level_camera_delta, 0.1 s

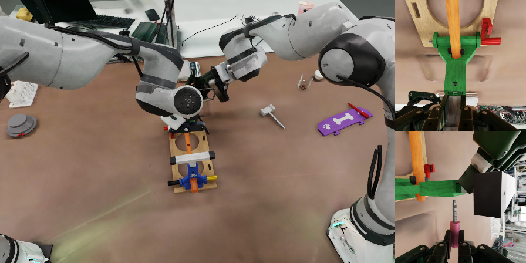R -60 729 764, -86 48 -15, -48 -88 -3, 13. L -55 698 683, -10 72 68, -99 -1 -14, 20. Camera 857, 0 79 62, 100 0 0

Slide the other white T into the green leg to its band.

R504499489500500499487 L500500500500500500480
